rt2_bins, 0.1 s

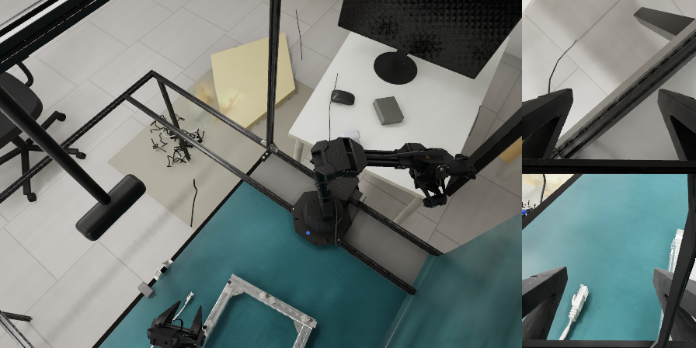R -155 -44 115, -36 87 -33, 91 41 8, 62. L 234 675 182, 19 9 -98, 73 -68 8, 61. Camera 95 -17 1220, -28 37 -89, 80 60 0

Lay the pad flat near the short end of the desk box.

0 128 128 128 128 128 128 0 129 148 125 127 130 132 2
